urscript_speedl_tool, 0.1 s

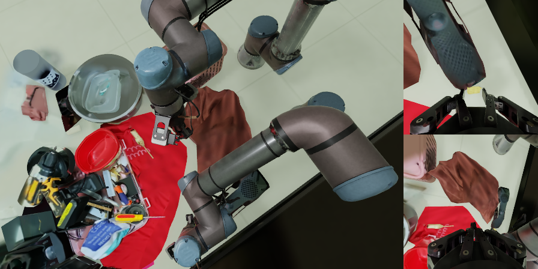R -73 664 163, 8 97 -23, 69 -22 -69, 0. L -40 941 -178, 0 100 0, 12 0 -99, 50. Camera 956, 0 97 24, 100 0 0

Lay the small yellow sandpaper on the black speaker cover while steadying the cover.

speedl(in_tool([0.000, 0.000, 0.000, 0.00, 0.00, 0.00]), a=5) # right
rq_move(254) # right
speedl(in_tool([-0.005, 0.001, 0.000, 0.00, 0.00, 0.00]), a=5) # left
rq_move(110) # left
